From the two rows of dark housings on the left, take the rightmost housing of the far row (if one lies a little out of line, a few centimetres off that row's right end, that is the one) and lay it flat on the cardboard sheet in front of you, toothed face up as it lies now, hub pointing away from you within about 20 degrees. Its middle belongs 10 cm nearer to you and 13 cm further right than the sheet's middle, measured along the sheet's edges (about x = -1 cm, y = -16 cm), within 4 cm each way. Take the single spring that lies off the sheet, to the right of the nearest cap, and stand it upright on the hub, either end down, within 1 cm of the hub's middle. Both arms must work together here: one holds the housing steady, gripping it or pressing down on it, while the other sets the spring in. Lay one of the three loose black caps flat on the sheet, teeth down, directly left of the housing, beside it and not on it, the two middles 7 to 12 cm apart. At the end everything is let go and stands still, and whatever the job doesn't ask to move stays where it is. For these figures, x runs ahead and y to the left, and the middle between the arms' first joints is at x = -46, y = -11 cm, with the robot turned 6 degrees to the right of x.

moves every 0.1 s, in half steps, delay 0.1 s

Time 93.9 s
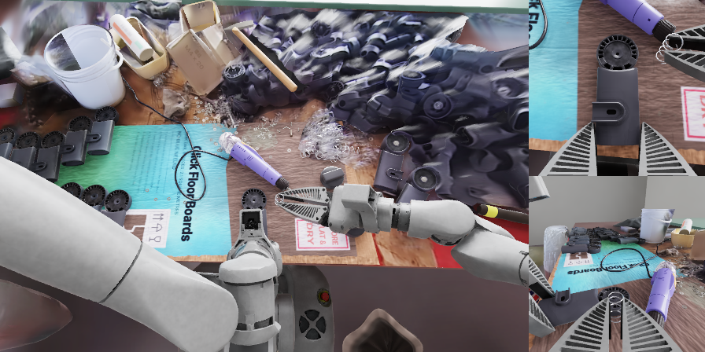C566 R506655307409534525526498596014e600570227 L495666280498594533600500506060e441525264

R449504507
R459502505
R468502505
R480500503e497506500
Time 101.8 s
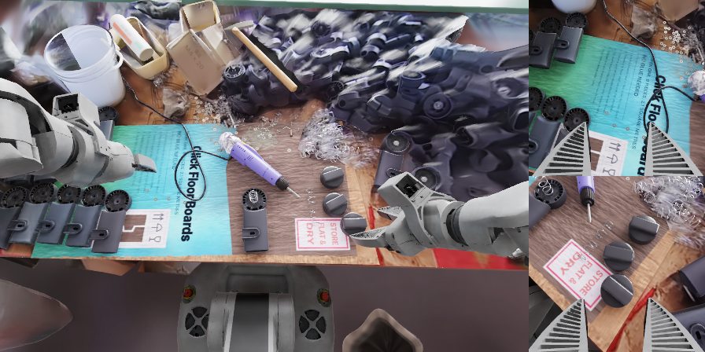C566 R558654290480595523576499565080e615531214 L429631312492595530597501525079e392495239

R489554512
R489554506
R489542503
R492532500
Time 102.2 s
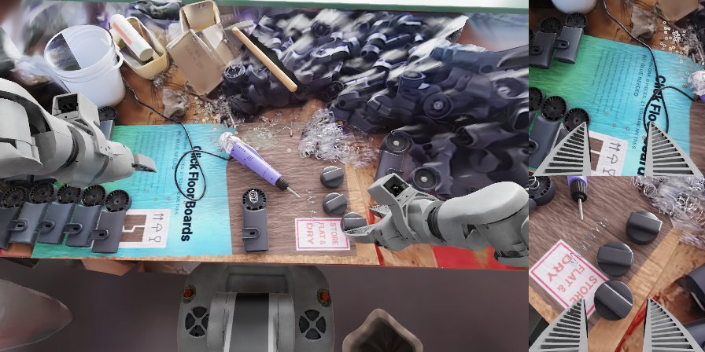C566 R557663293481595524576499565080e613533219 L429631312492595530597500525079e392494239

R493522502
R496516502
R496512502
R496508502
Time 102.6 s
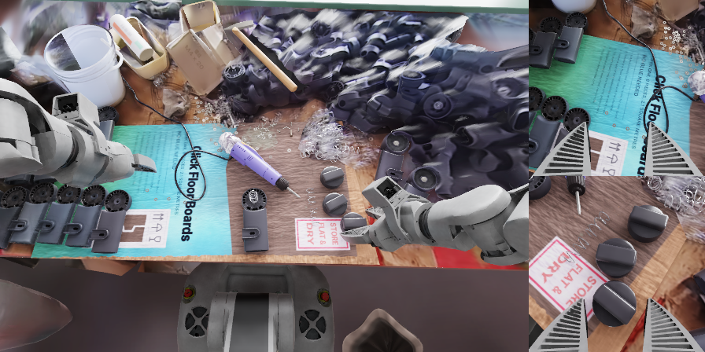C566 R556666293481595523576500565080e612534222 L429631312492595530597500525079e392494239

R496504502501500501495
R497502500501500501495
R499500499500500500490
R499502499499498499490
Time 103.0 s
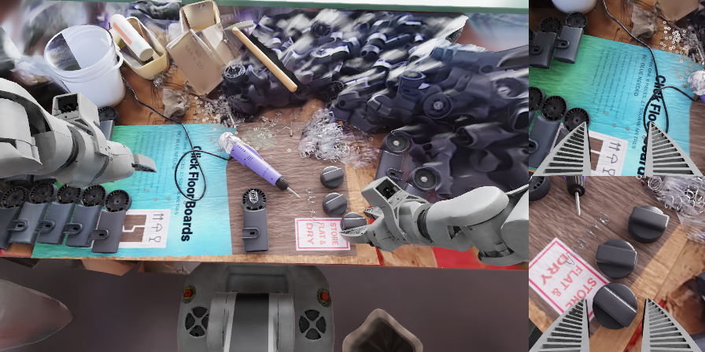C566 R556667294480595524576500564071e612534222 L429631312492595530597500525079e392494239

R499502499500498500490
R499500499500500500490
R499500499500500500490
R500500500500500500490
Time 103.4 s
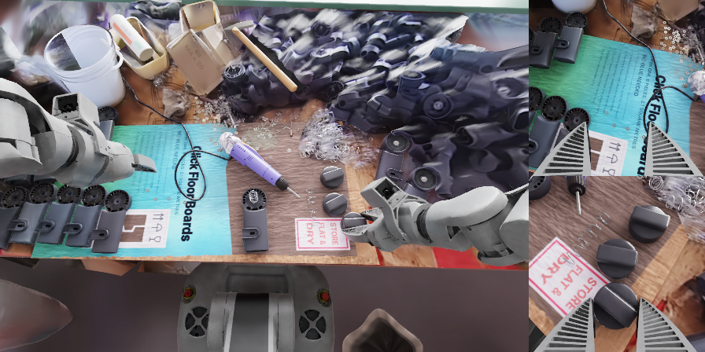C566 R556667294480595524576500565058e612534222 L429631312492595530597500525079e392494239

R500500500500500500495
R500500500500500500495
R500488500500500500495
R500474500500500500505
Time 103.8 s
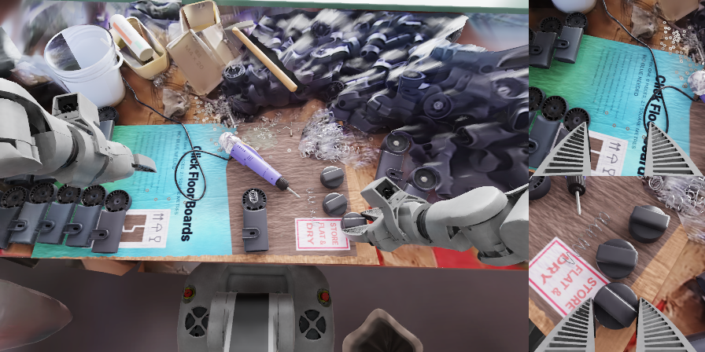C566 R556666294480595524576499565058e613534221 L429631312492595530597500525079e392494239

R500446500
R500426500
R500448506
R499478507
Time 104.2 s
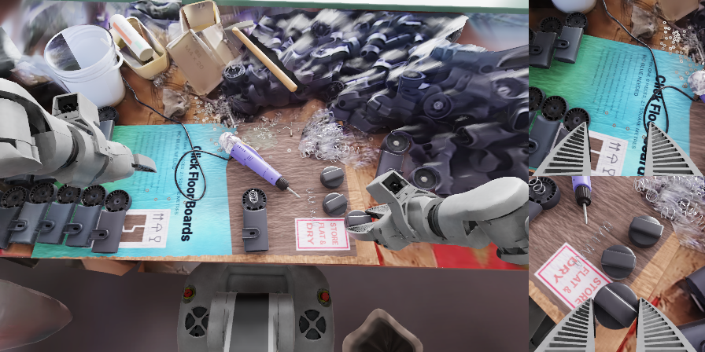C566 R556656294480595524576499565058e614531219 L429631312492595530597500525079e392494239

R500496500
hold
hold
R475482501
R450466500
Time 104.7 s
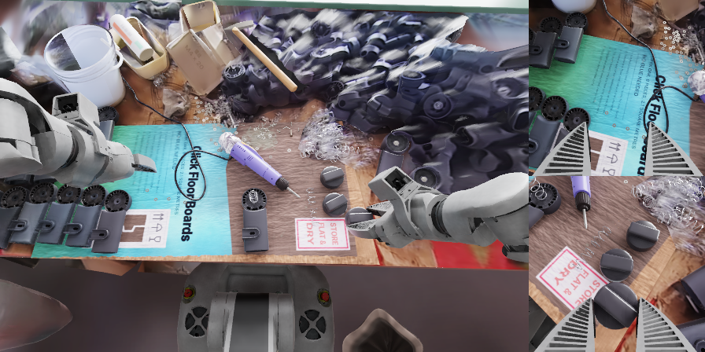C566 R554655293480595523577500564058e613530219 L429631312492595530597500525079e392494239

R439460506
R438464504
R436464503
R462480500
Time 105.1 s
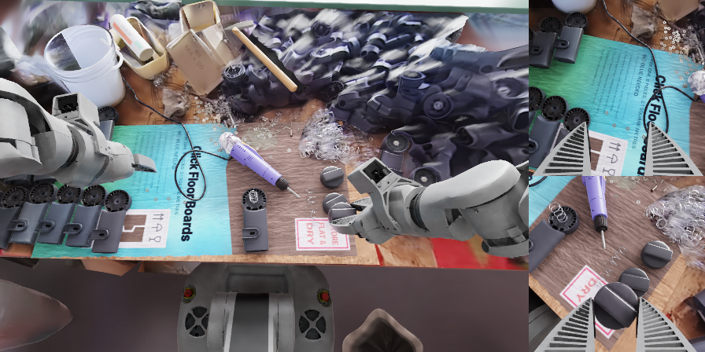C566 R541647294480595524577500564058e610527225 L429631312492595530597500525079e392494239

R459490500e485502527
R439490500e477504539
R429496493
R455500496
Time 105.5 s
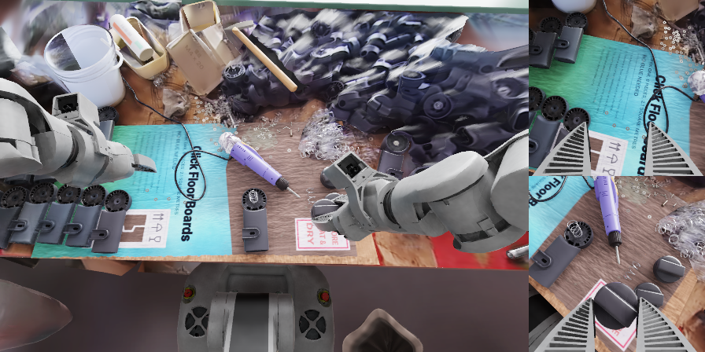C566 R530644294480595524576500564058e606525232 L429631312492595530597500525079e392494239

R453502500
R436502503
R425502503
R453504500
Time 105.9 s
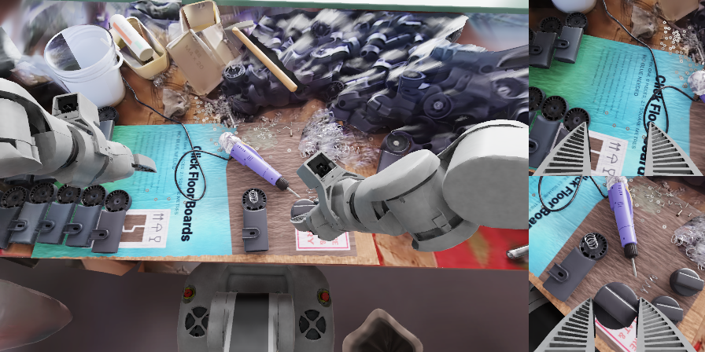C566 R519644294480595524576500565058e600525239 L429631312492595530597500525079e392494239

R452504501e471516530
R436502503e461520538
R428508495
R453506497
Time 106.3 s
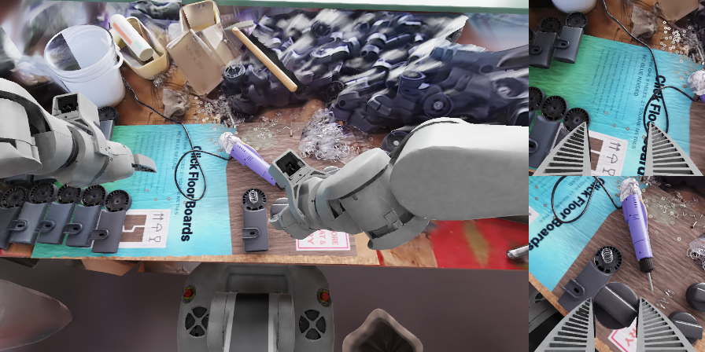C566 R508644294480595524576500565058e593526246 L429631312492595530597500525079e392494239

R450504500
R436502503
R424502502
R450504500
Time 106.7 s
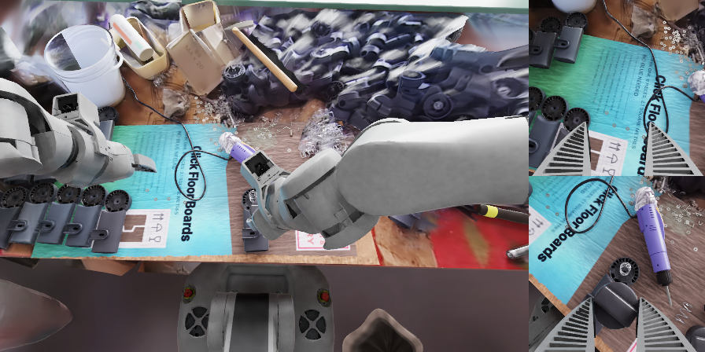C566 R498644295480595524576500565058e586527252 L429631312492595530597500525079e392494239

R450504500e464522521
R435500502e451526525
R428506495
R453506494
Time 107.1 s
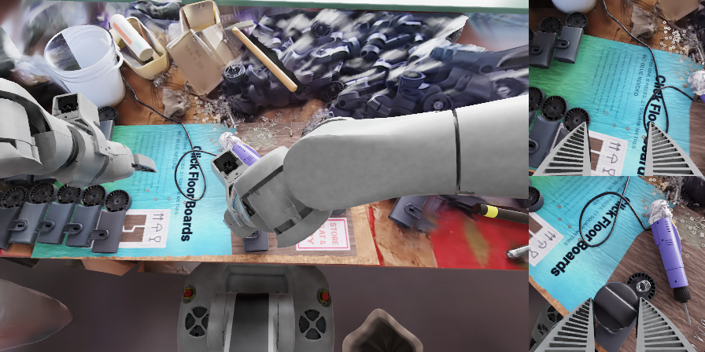C566 R485644295480595524576500565058e576530257 L429631312492595530597500525079e392494239

R453518500
R442530503
R432536499
R455550496
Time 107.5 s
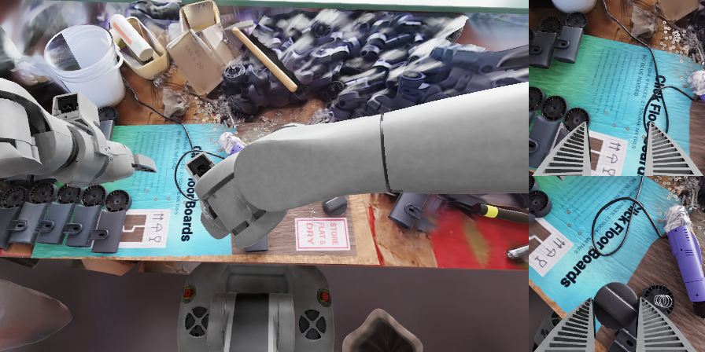C566 R475648295481595524576499565058e567534260 L429631312492595530597500525079e392494239

R476558496
R489556497
R490546499
R492532500
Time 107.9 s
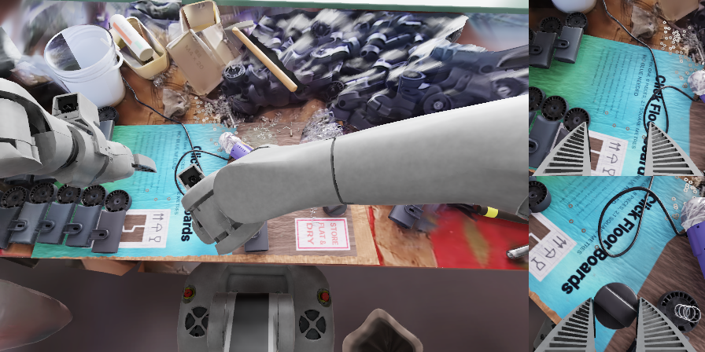C566 R471658295481595524576500565058e562541261 L429631312492595530597500525079e392494239

R494526500
R496524502
R497522500
R496518502
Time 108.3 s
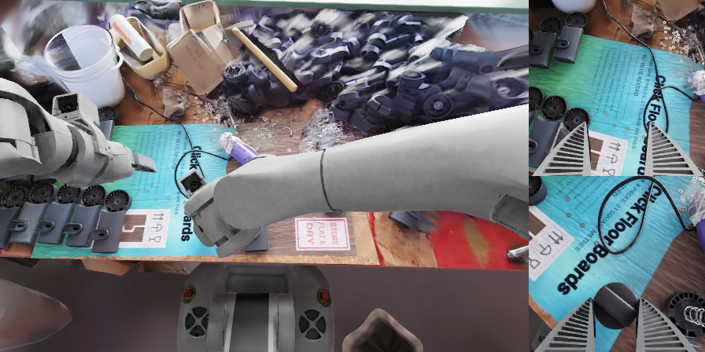C566 R471663295481595523576500565058e560544261 L429631312492595530597500525079e392494239

R497514503
R497512503
R497514503
R497514503
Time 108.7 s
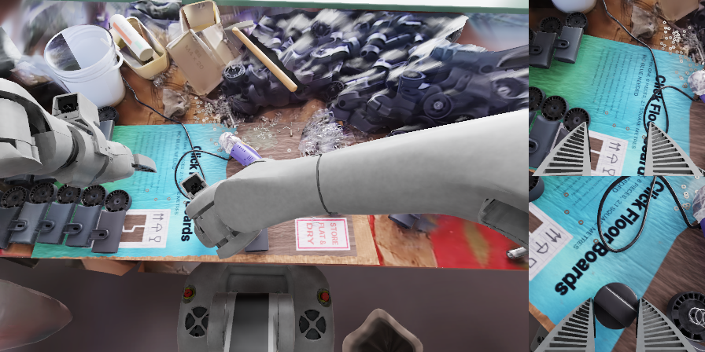C566 R471665295481595523576500565058e560545261 L429631312492595530597500525079e392494239

R499512501
R499506501
R499502501
hold
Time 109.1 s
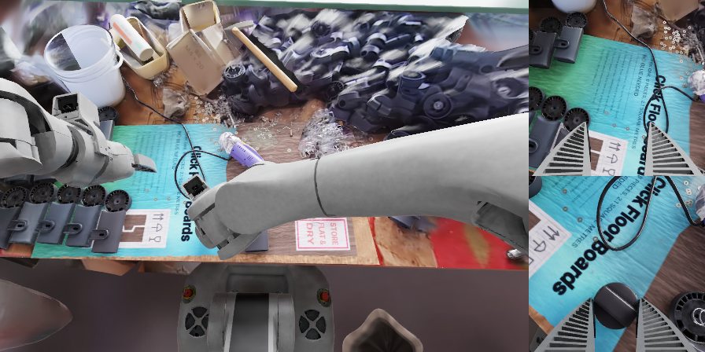C566 R471666295480595523576500565058e559546261 L429631312492595530597500525079e392494239

hold
hold
hold
R500502500500500500520
R500502500500500500520
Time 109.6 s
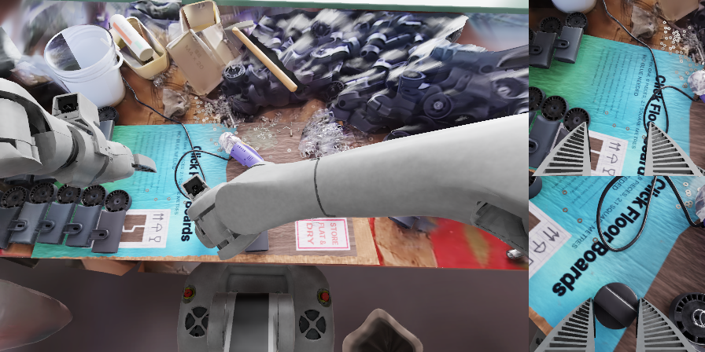C566 R470667295480595524576500565065e559546261 L429631312492595530597500525079e392494239

R499500501500500500513
hold
hold
hold
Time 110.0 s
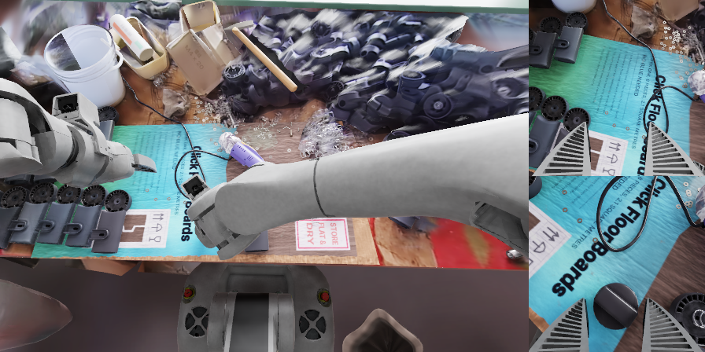C566 R470667295480595524576500565077e560545261 L429631312492595530597500525079e392494239

hold
R504474493
R508448488
R512418490
R518404490
R515414493501500499505
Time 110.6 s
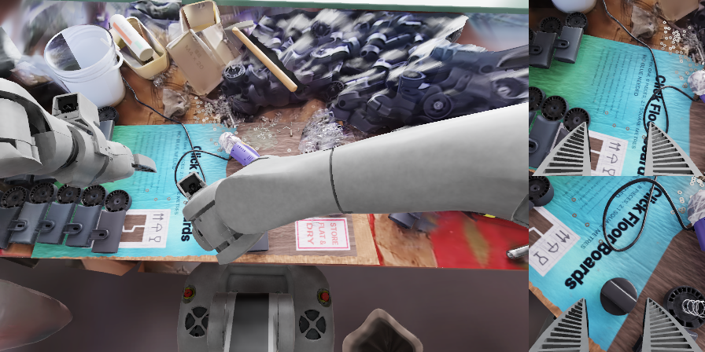C566 R472654291480595523576500565077e563539261 L429631312492595530597500525079e392494239

R513432495501500499505
R507462498
R504484504
R501494501
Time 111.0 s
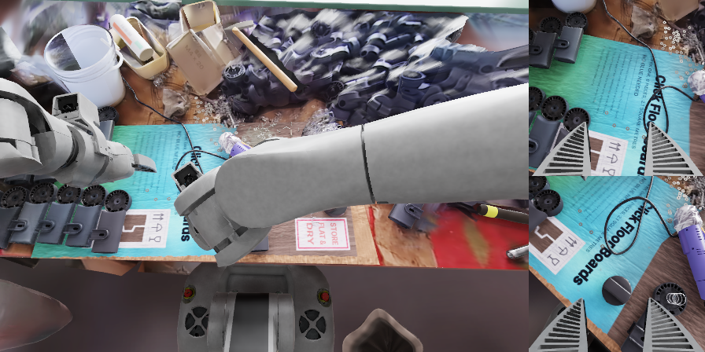C566 R474646291481595524576499565081e566533261 L429631312492595530597500525079e392494239

R501496501
R501496501
R500496500
hold
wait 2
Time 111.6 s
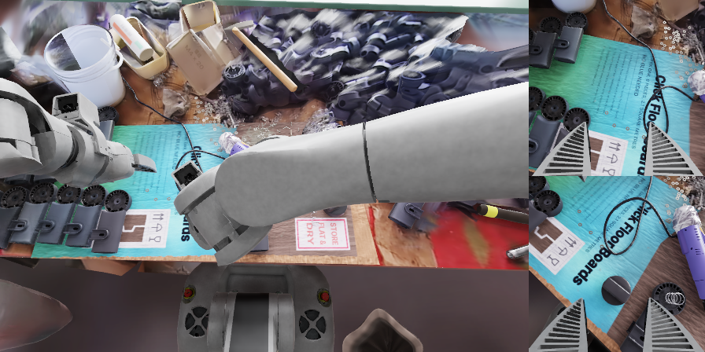C566 R474645291481595524576499565081e566532261 L429631312492595530597500525079e392494239

hold
hold
hold
hold
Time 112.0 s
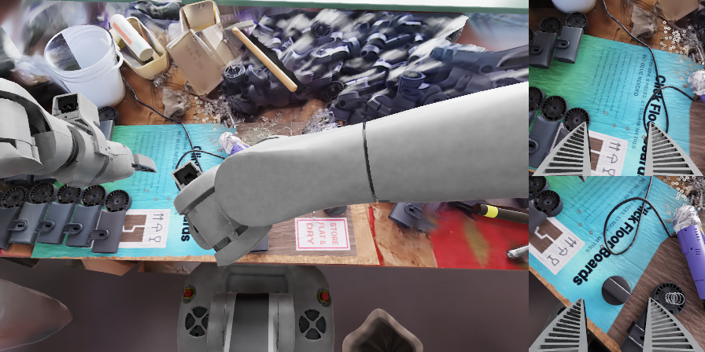C566 R474645291481595524576499565081e566532261 L429631312492595530597500525079e392494239

hold
hold
hold
hold
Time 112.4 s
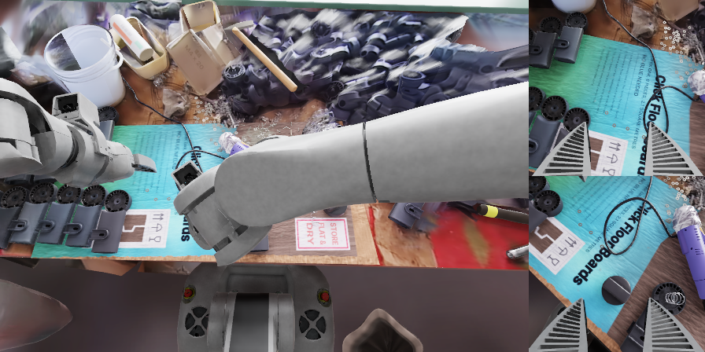C566 R474645291481595524576499565081e566532261 L429631312492595530597500525079e392494239

hold
hold
hold
hold
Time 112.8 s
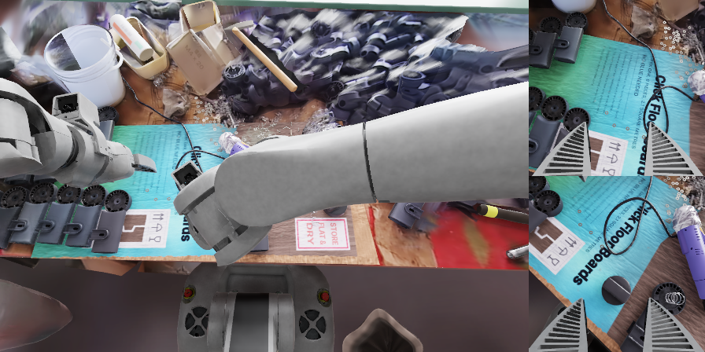C566 R474645291481595524576499565081e566532261 L429631312492595530597500525079e392494239

done
